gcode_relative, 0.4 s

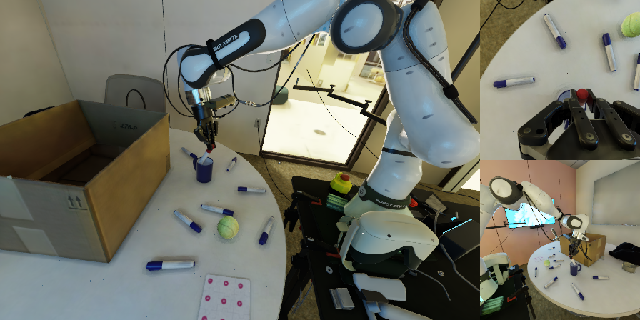R 595 -132 179, -33 13 -94, 32 95 2, 22. Camera 445 532 553, 4 -85 -53, -98 -13 14

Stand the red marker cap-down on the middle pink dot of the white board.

G91 G1 X-9.5 Y89.5 Z2.8 A-4.1 B1.4 C-2.2 S0.3
